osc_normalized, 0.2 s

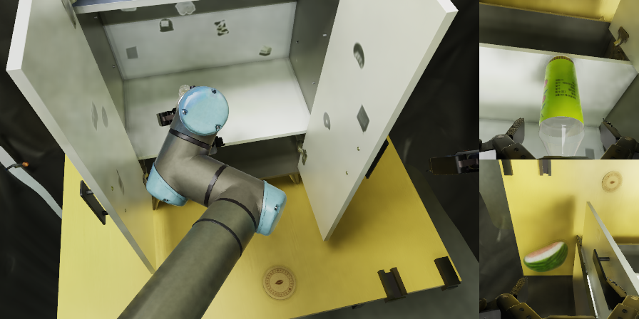R 373 -351 620, 49 2 -87, -1 100 1, 88. L 669 90 495, 63 8 -77, -12 99 0, 87. Camera 94 84 1199, 52 -10 -85, -19 -98 0

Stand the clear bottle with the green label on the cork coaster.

[0.000, 0.000, 0.000, 0.000, 0.000, 0.000, -1.00, 0.059, 0.010, -0.025, 0.000, 0.000, 0.000, -0.99]
